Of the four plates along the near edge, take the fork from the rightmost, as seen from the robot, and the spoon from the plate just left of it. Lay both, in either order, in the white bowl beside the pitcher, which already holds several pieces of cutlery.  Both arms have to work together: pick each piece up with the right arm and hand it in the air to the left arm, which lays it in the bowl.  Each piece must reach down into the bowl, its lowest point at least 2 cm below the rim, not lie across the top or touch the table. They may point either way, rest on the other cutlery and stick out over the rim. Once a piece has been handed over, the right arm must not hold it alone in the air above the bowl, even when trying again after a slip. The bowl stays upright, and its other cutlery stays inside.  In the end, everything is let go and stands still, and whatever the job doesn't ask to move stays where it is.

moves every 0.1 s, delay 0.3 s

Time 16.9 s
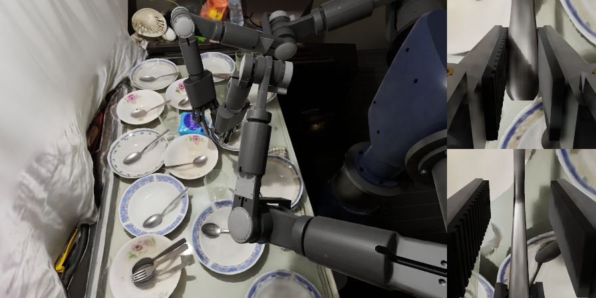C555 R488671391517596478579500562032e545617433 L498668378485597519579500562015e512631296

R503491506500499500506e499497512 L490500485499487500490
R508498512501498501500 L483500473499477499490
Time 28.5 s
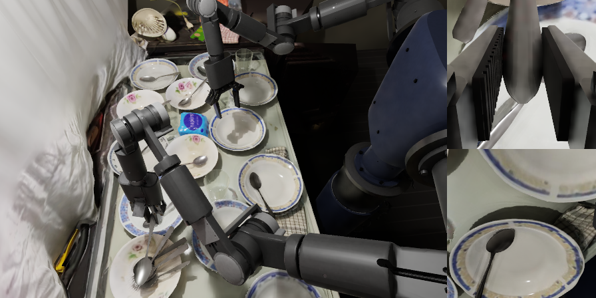C555 R503665404518596478578499562072e549626452 L448680315498599487401499513019e505630278

L500519498e501506492
L500519497
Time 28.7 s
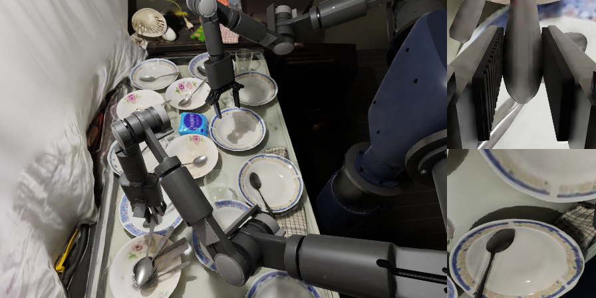C555 R503665404518596478578499562072e549626452 L448682315498599487401499513019e505631277

L501517499
L501511500
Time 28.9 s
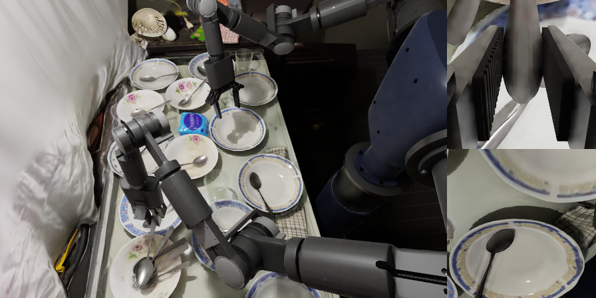C555 R503665404518596478578499562072e549626452 L448685315498599487401500514019e505632276

L501506499
L500502500500500500520
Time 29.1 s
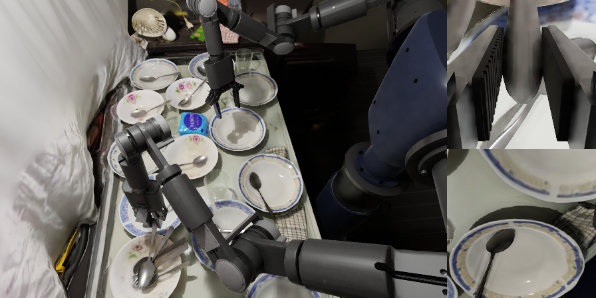C555 R503665404518596478578499562072e549626452 L448689315498599487401500513019e506633276

L500500500500500500520
L500499500500500500518e497497495
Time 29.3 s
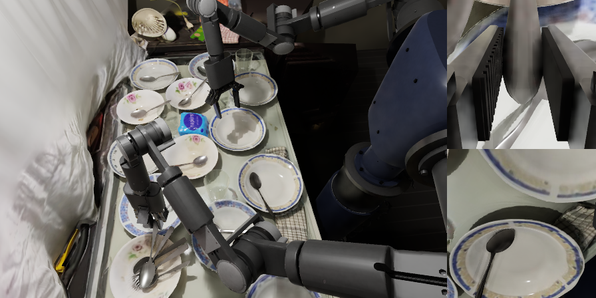C555 R503665404518596478578499562072e549626452 L448691315498599487401500513019e506634275

L500500500500500500506e497497495
hold
